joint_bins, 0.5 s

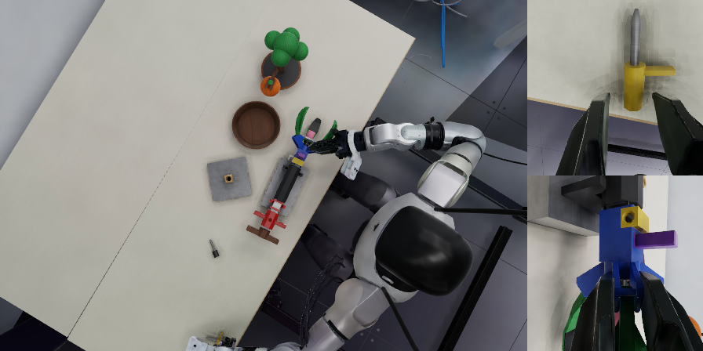R joints 8 -51 11 -38 -35 -3 27, 241 -93 86, 68 59 -44, 49 8 87, 16. L joints -40 86 -52 51 -55 60 -47, 144 464 20, 0 3 -100, 28 -96 -3, 27. Camera 293 65 1083, 2 -3 -100, -83 -56 0

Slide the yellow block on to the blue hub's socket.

128 128 128 128 128 128 128 5 127 124 127 133 129 125 129 4
